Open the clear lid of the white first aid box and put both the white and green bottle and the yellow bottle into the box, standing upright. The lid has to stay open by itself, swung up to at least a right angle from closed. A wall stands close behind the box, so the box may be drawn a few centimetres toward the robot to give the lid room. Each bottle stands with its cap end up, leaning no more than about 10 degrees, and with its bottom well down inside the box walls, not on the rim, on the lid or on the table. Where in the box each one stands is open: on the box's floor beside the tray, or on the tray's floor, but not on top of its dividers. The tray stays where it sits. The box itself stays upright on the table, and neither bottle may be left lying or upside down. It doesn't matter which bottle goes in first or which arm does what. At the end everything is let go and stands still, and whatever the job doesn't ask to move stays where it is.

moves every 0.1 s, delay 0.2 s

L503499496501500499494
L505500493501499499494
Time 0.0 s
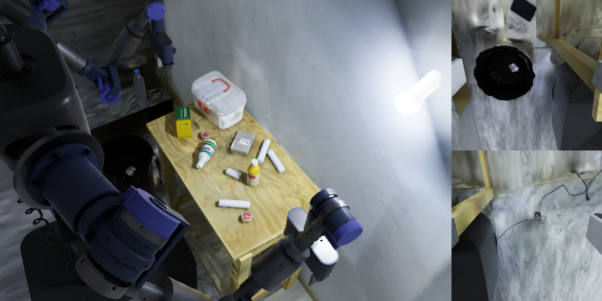C549 R551752363500600499547499412090e505737328 L439752572500600500548500412090e387738549

L511499481502498497500
L517497472503498495500
L524496462504498494500
L528496457505497493500
L530497454505497492500
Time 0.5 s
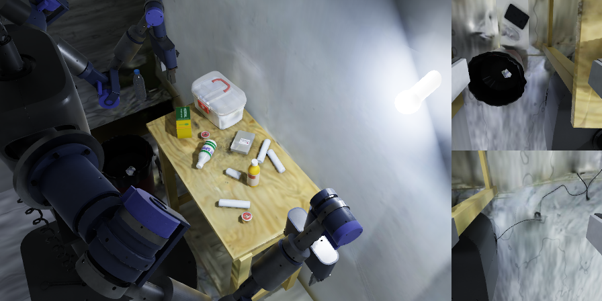C549 R551752363500600499547499412090e505737328 L446750562506600504551501414084e390739542

L530499453505496491500
L531507455506496491500
L532515457507496491500
L527519466506496492500
L522521474505497493500
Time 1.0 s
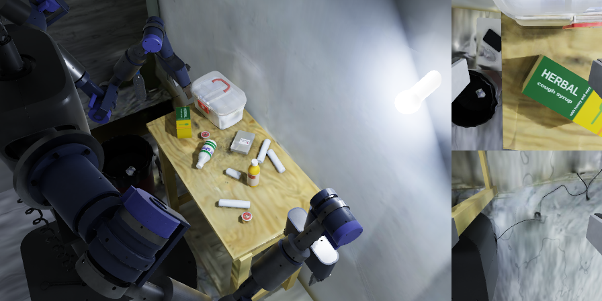C549 R551752363500600499547499412090e505737328 L463750538522596516559500419084e392741526

L513516484503498496500
L507511491502499498500e494502506
L503506497e497500511
L499503501
L498503502
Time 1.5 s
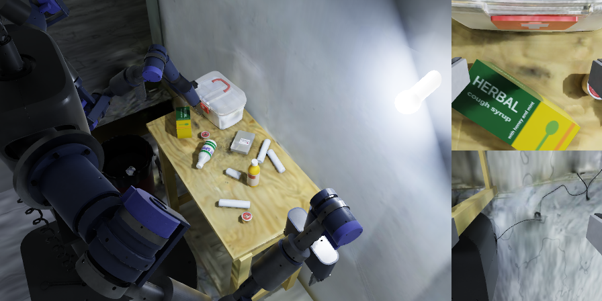C549 R551752363500600499547499412090e505737328 L472757526530593523563499422084e386743519

L499503501
L499502502
L499502502
L499502501
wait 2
L502501501502500497500
L503503502504500494500
L505507503510500488500
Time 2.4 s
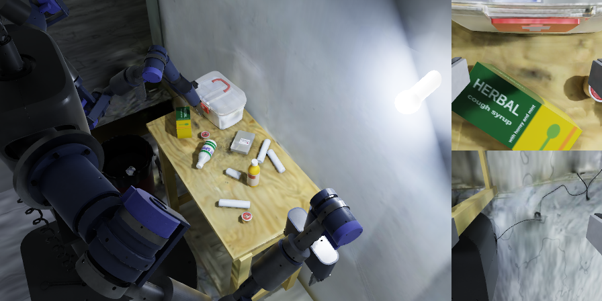C549 R551752363500600499547499412090e505737328 L472757527531592524563499422084e384744521

L508510505515500483500
L507513505516501482500
L506512505515501482500
L505511505511501488500
L504509504507501494500
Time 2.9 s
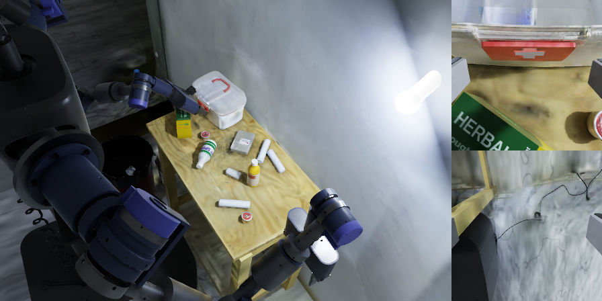C549 R551752363500600499547499412090e505737328 L477761529554573542563498422084e367747526

L505507505503500497500
L505506504
L503503502500500500471
L501501501500500500471
L500500501500500500487
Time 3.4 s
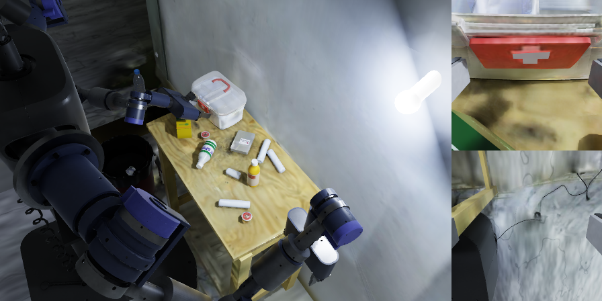C549 R551752363500600499547499412090e505737328 L479765531560564548562499422076e359747530

L500501500500500500490e497501495
L500501500500500500490e497501495
L499500500500500500490
hold
hold
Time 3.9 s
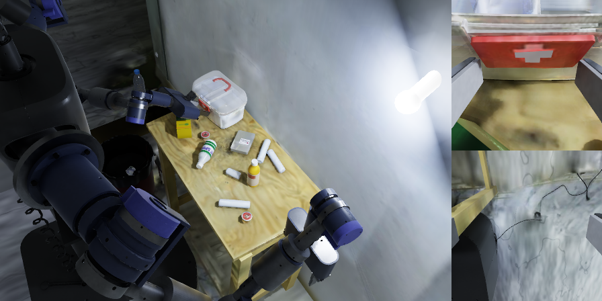C549 R551752363500600499547499412090e505737328 L479765532560564548563499422065e359747530

L497498498498500502490
L494496495496500505490
L492493492494500507490
L490490491493500509490
L489490491492500509490
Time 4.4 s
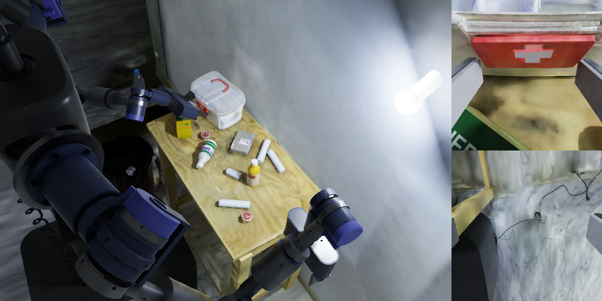C549 R551752363500600499547499412090e505737328 L477765530557569545562499422065e361747528

L490490491492500509490
L491487492493500508490
L493483493494501508490
L499473498495500506490
L505464503496500505490
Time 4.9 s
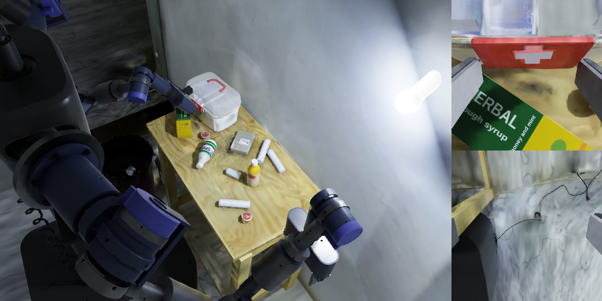C549 R551752363500600499547499412090e505737328 L471759526544583535563500422065e372746521

L511461507496500505490
L515461510497499505490
L520462514497499504490e557476513
L522464516496500504490e553472518
L523470519497500505490
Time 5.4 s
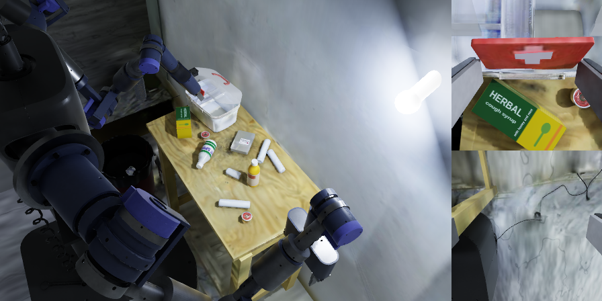C549 R551752363500600499547499412090e505737328 L475741529535589529563501422065e397739520

L524474518497500505490
L518483513498500503490
L511490509498500501490
L507499505497500502519e508492513
L506505504495501503519e505494513
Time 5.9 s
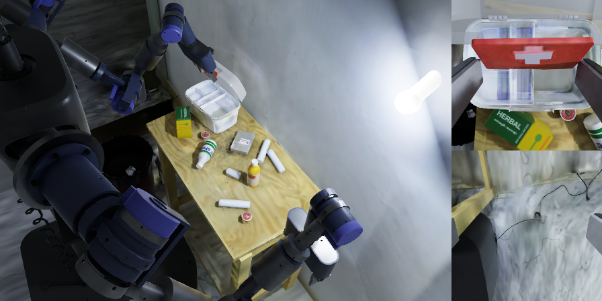C549 R551752363500600499547499412090e505737328 L486728537528593524563501422065e417727526

L511501509495501504508
L516495512496500505500
L519491514496500505500
L520490515495500505500
L520493516494500506500e520475518
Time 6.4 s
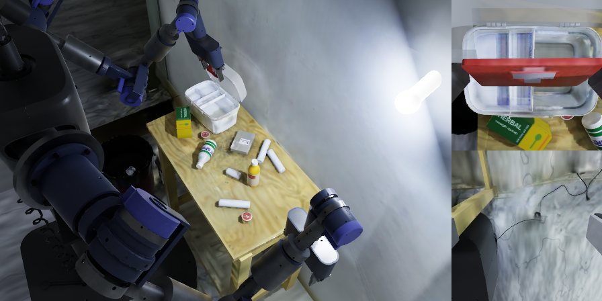C549 R551752363500600499547499412090e505737328 L491728541520596517562501422084e423721531

L520495516494500506500e518474519
L516496513496500505500
L511497508497500503500
L505499504
L502500501
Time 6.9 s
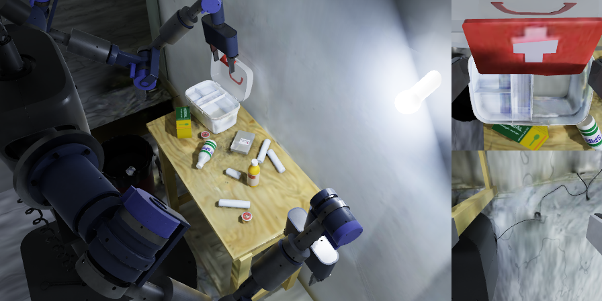C549 R551752363500600499547499412090e505737328 L500725548510599508562500422084e432710538

hold
hold
L495501496
L491501493
L482502483500502501500
L473502475500503501500
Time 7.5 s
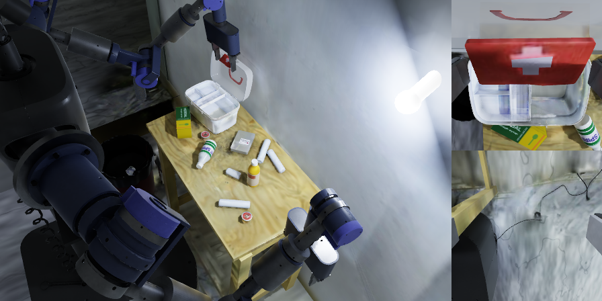C549 R551752363500600499547499412090e505737328 L501724548511599507562499422084e433709538

L476508465500518506474
L483514457501532510474
L487517452501540513490
L488518449501545514500e503496496
L489519448501546514500e505493497
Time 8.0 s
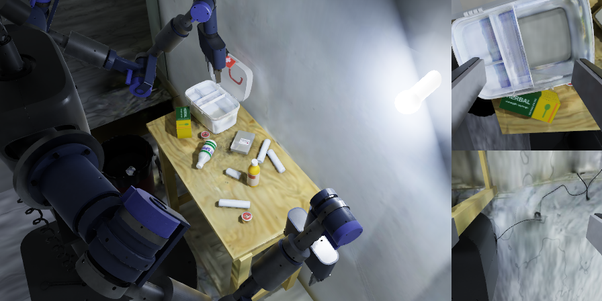C549 R551752363500600499547499412090e505737328 L490728532503600507532505406060e431713532

L488520449502547515500
L489521448504546514500
L490523447505547513500
L490525449507546511500e507491481
L490527449509546509500e507491480
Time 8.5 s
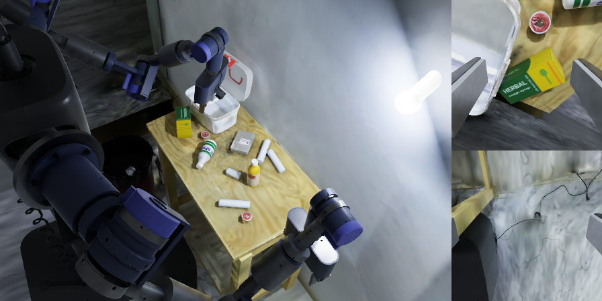C549 R551752363500600499547499412090e505737328 L484739504484597519445507417058e433710525

L490529450511546507500
L491530451513545505500
L492528455512540503500
L493526458511537502500
L494521467509530502500e502493483
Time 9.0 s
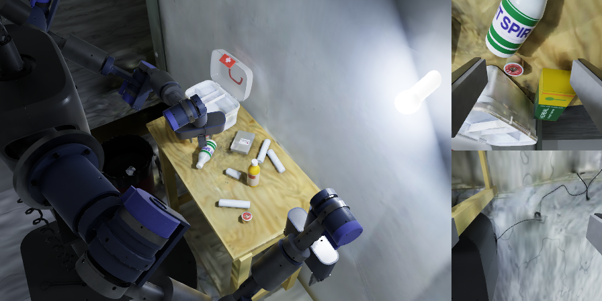C549 R551752363500600499547499412090e505737328 L479754478499589546401505488058e436707512

L495517473507523501500e504492487
L498510483504515501500
L498506489502510501500
L499503495501505500500
hold
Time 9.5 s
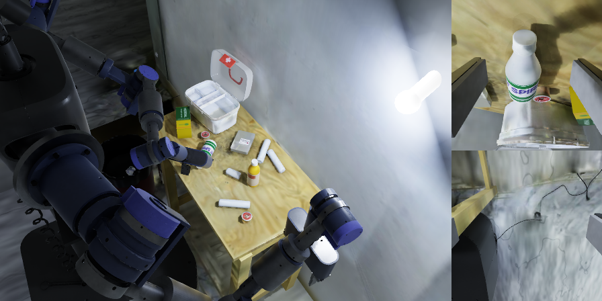C549 R551752363500600499547499412090e505737328 L476763464518582554405500532058e435705504

hold
hold
L502504502
L503509505
L505516510
L506522514
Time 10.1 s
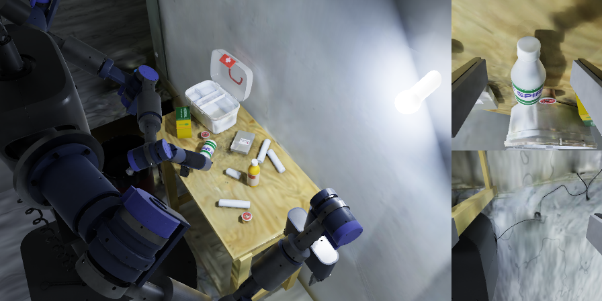C549 R551752363500600499547499412090e505737328 L477764463521582553406501535058e435706504

L505519513
L503514509
L503510506e503497505
L502508505e504496504
L502504503500500500465
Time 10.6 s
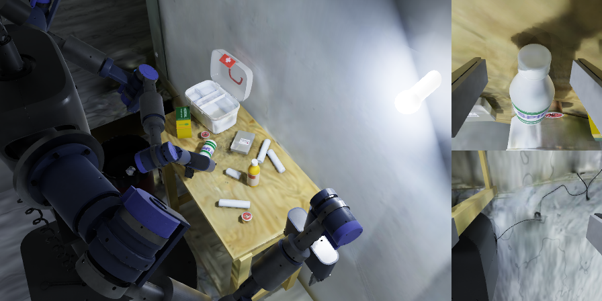C549 R551752363500600499547499412090e505737328 L479773468521582553406501535058e435708508

L501501501500500500465
L500500500500500500482
L500500500500500500489
L500500500500500500490
L500500500500500500490
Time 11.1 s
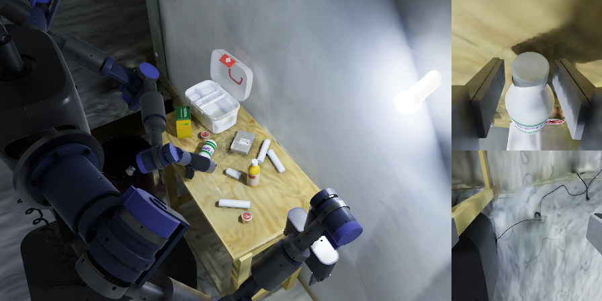C549 R551752363500600499547499412090e505737328 L479775470520582553406501535033e435707510

L500494499499500500490
L499488498497500500490
L499473497494499500490
L499461496491499500490
L502455506484492497490
L505452517478486495490
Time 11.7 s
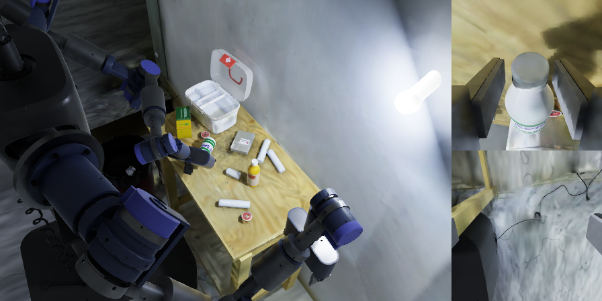C549 R551752363500600499547499412090e505737328 L479767468520586547406503535033e436706514

L508455530473480494490
L510458536471476494490
L511460540471475493490
L510462540470476493490
L510467541469477492490
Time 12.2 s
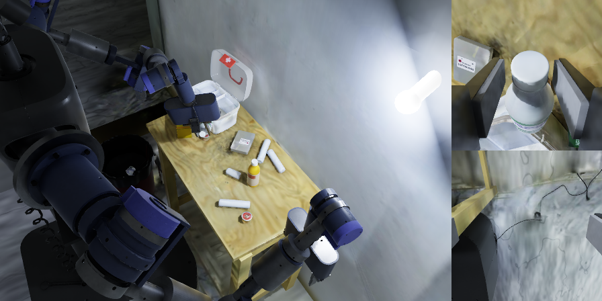C549 R551752363500600499547499412090e505737328 L483742481520597512402521497033e431708538

L509472541469477491490
L508478543469478490490
L508482544469480489490
L507487544470480489490e428540508
L506490544470481488490e428540493
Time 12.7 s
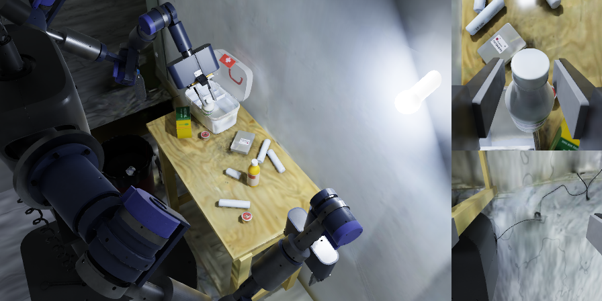C549 R551752363500600499547499412090e505737328 L489727502540586468418518446033e408721559

L504498539475485491490
L502506533481488494490
L502508522490493496490
L501512514497498499490
L501507506
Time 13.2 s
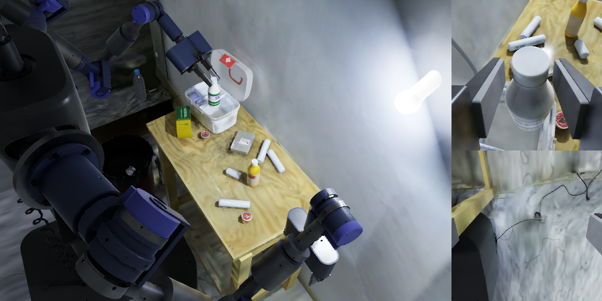C549 R551752363500600499547499412090e505737328 L492724522564558450438501421033e378737559

L500501502
hold
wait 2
L500506501
L500512502
L500521503
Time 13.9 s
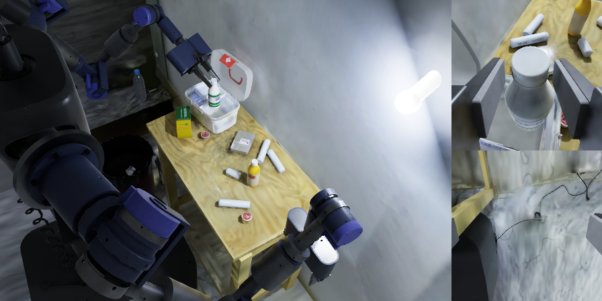C549 R551752363500600499547499412090e505737328 L492727524565557450439500421033e374738558

L499530504
L499534502
L499534500
L499529499
L499524499
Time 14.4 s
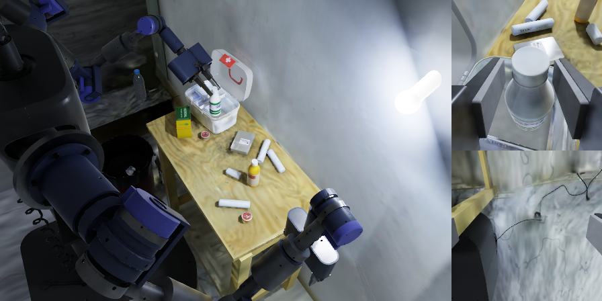C549 R551752363500600499547499412090e505737328 L492740525565557450439500421033e367740555

L499518499
L499514499
L499511500
L498510500
L499505500500500500514e500502494
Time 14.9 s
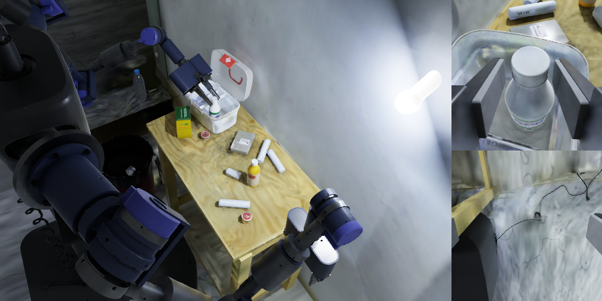C549 R551752363500600499547499412090e505737328 L492750525565557449439500421033e363742551

L500502499500500500514e502502495
L500500499500500500506
hold
hold
hold
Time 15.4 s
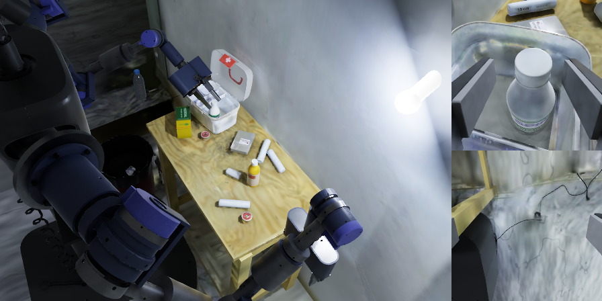C549 R551752363500600499547499412090e505737328 L491752525565557450439500421047e362743550

L499494501
L497488502
L494474505
L492463507
L503467487502501501509
L514476466503503503509
L521485450503504503500
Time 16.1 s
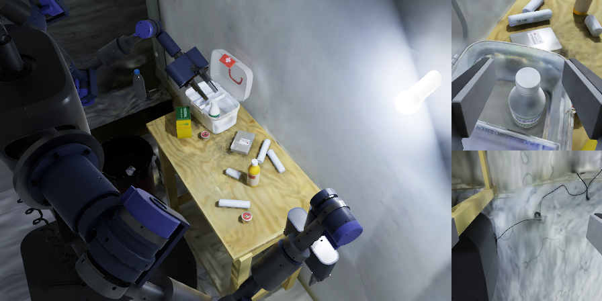C549 R551752363500600499547499412090e505737328 L489741525565557450439499421050e366741552

L526490445504504503500e549497476
L527494442504504504500e549496471
L528495442503504503500
L527500443503504503500
L527503442504504504500
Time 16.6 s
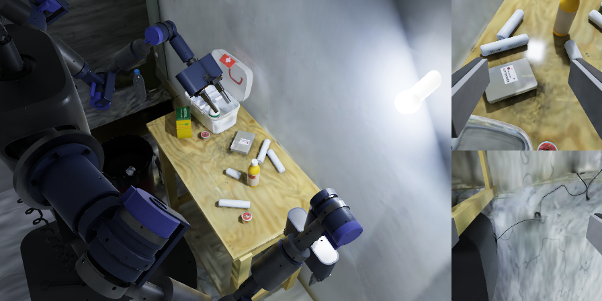C549 R551752363500600499547499412090e505737328 L501735499557565450434500425056e388739544

L527507443504504504500
L526510443504504503500
L523511450503503502500
L520510456503503502500
L514507471502502502500
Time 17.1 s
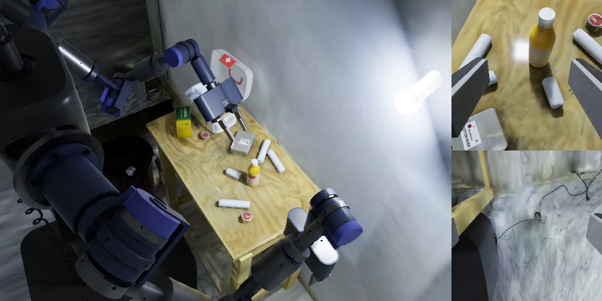C549 R551752363500600499547499412090e505737328 L514740469549572451429500430056e407733530

L508503482e513490503
L503502492e507494509
hold
hold
hold
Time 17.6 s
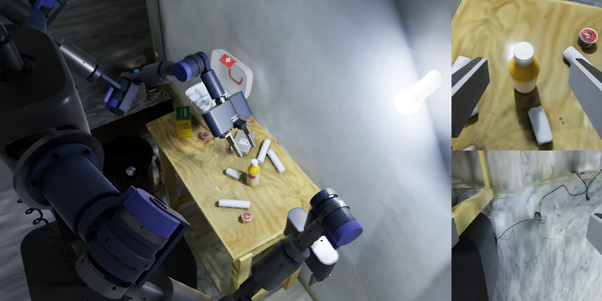C549 R551752363500600499547499412090e505737328 L519742457546574451427499431056e414729525

hold
L503504498
L506508496
L511515492
L515521489e507494503
L512518490e508493507
L508513494
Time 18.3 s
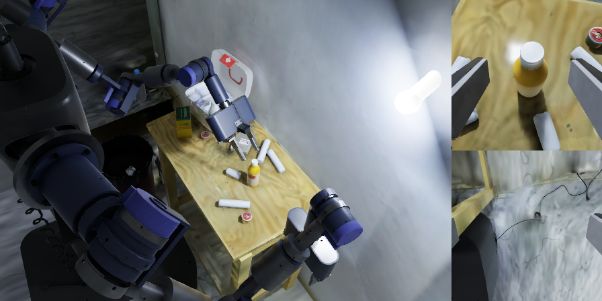C549 R551752363500600499547499412090e505737328 L523747455546574451428500431056e415729525

L506509495
L505507495
L503504497500500500461e505495507
L501501499500500500461e505494510
L500500500501501500479
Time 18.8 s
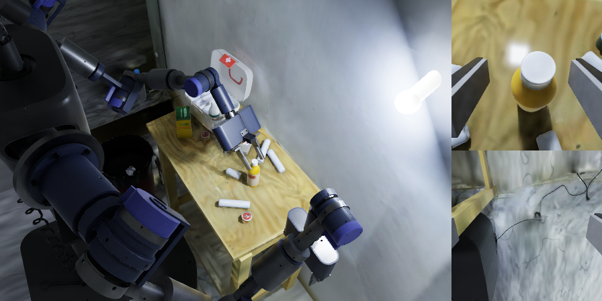C549 R551752363500600499547499412090e505737328 L526753452546574451428500431047e417727526

L500500500500500500486
L500500499500500500486
L500500500500500500486
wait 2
L500494500
L500488500
L500475501
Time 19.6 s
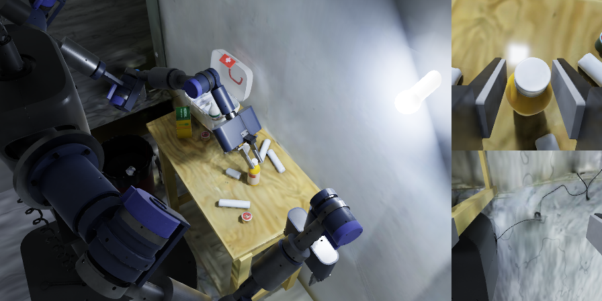C549 R551752363500600499547499412090e505737328 L527753452546574451427500431031e418725528

L500464502
L496460517500492500490e507491514
L491462532500485500490e499497518
L487471546501480499490
L485478553500476499490
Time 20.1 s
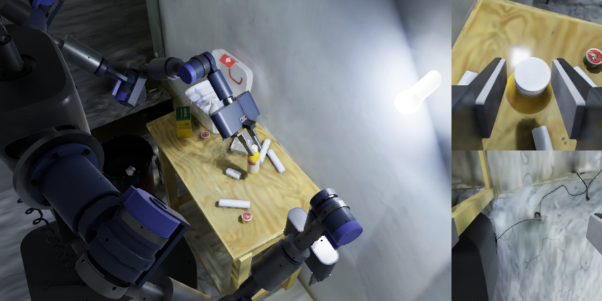C549 R551752363500600499547499412090e505737328 L525737456549574455433499425031e421722531

L483483556500475500490
L484483556501475500490
L483485556501475500490
L483487557500475500490
L482491558500475500490
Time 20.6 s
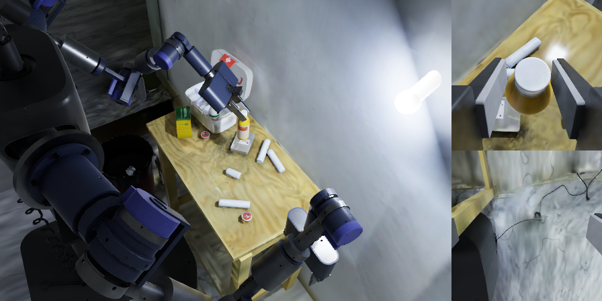C549 R551752363500600499547499412090e505737328 L517725485565574482473500404031e415726536

L482494558500475500490e490508497
L483496556500477500490e491508496
L483497553500478500490
L486503543500483500490
L489508534500489500490
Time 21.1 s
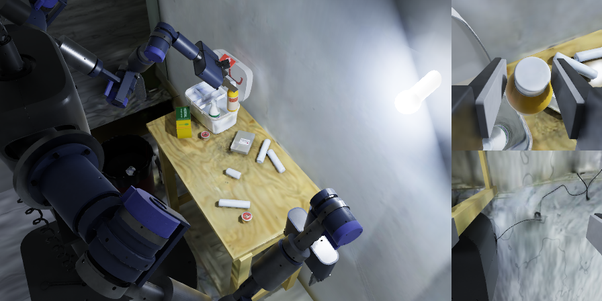C549 R551752363500600499547499412090e505737328 L509721515566574512518499402031e410729538

L493510522500496500490
L496510513
L498506506e493505496
L499501502e498503493
hold
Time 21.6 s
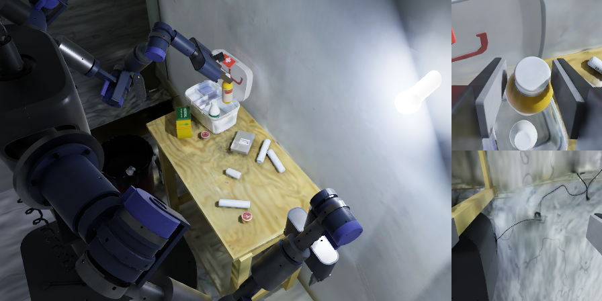C549 R551752363500600499547499412090e505737328 L504725529564574521531499405031e405732541

hold
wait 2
L500506499
L500512499
L500523499
L500531499
